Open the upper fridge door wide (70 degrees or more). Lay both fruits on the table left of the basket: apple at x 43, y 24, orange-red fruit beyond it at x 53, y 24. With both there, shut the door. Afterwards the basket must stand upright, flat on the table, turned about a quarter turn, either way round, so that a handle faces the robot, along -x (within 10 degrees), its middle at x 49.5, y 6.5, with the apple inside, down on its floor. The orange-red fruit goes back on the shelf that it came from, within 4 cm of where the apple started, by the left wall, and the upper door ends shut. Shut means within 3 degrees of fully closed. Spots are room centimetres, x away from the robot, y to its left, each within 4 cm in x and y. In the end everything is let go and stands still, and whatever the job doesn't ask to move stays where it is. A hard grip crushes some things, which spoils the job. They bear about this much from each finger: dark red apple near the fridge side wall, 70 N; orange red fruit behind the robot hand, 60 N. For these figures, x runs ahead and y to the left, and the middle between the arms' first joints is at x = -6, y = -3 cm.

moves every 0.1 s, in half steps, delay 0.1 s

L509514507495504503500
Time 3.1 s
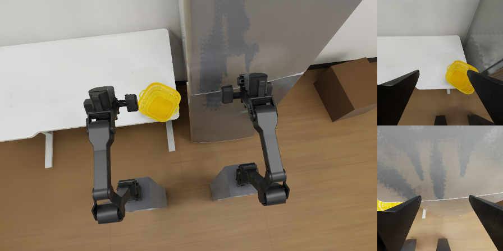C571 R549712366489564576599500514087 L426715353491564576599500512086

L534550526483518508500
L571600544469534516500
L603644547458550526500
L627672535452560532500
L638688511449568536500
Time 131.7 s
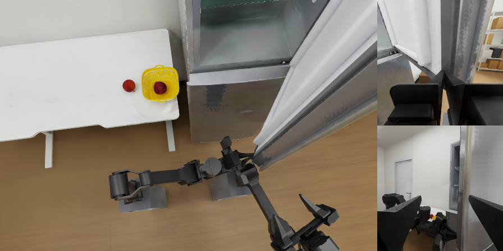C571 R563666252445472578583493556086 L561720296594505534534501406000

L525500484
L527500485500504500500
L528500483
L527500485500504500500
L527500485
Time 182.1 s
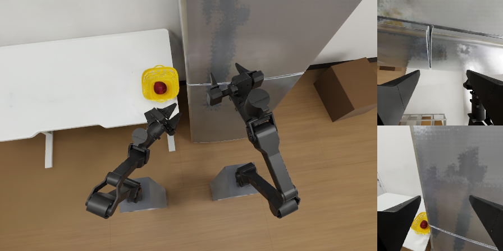C571 R526671358460508591592498540087 L488724345569490572483402503084

hold
hold
hold
hold
hold
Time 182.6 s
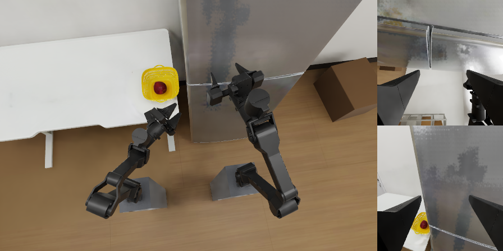C571 R526671358460508591592498540086 L488724345569490572483402503084

hold
hold
hold
hold
hold
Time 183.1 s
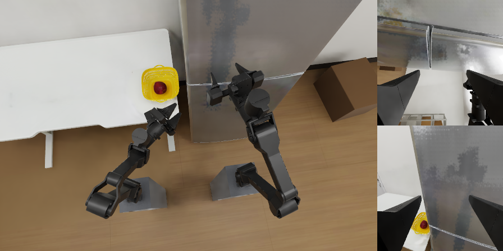C571 R526671358460508591592498540086 L488724345569490572483402503084

hold
hold
hold
hold
hold
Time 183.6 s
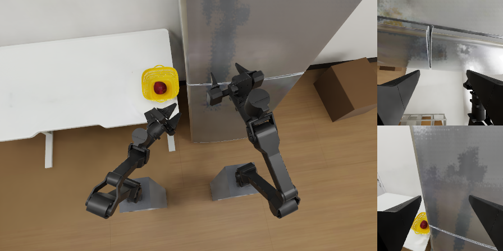C571 R526671358460508591592498540086 L488724345569490572483402503084

done
